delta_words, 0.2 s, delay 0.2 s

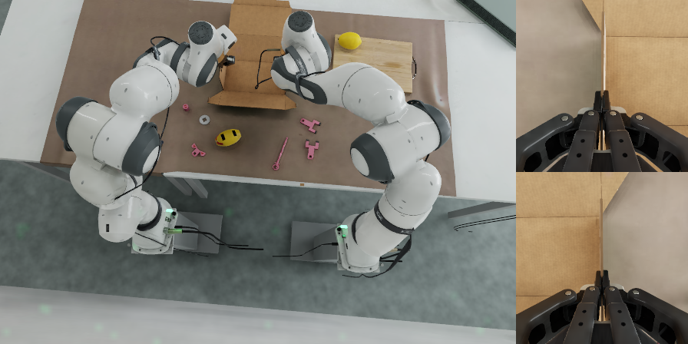R 129 1083 700, 1 98 19, 100 1 -9, 4. L -133 1086 722, 5 94 33, 100 -3 -7, 4. Camera 1182, 1 97 26, 100 -1 0

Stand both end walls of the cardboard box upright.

R left 6 down 7 near 1 tipnear 1 ccw 1 tipright 4 close 4 L right 13 down 2 near 2 tipaway 1 cw 1 tipleft 5 close 4
